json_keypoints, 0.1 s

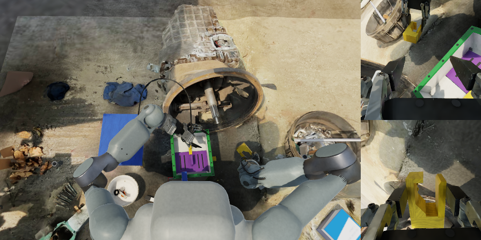R 386 -313 168, 51 -17 -84, -49 74 -45, 52. L 429 -82 282, -19 -80 -57, -72 51 -47, 71. Camera 7 17 1583, 38 1 -93, 2 -100 -1
{"right": {"points": [324.6, -292.6, 268.9, 404.0, -339.7, 184.1, 368.3, -286.0, 151.7]}, "left": {"points": [452.0, 14.1, 350.7, 396.4, -58.8, 261.0, 461.9, -104.7, 303.4]}}

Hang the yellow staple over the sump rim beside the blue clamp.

{"right": {"points": [325.9, -277.5, 273.3, 396.5, -309.1, 180.3, 381.0, -286.0, 165.9]}, "left": {"points": [451.8, 14.0, 350.7, 396.3, -59.0, 261.0, 461.9, -104.9, 303.6]}}
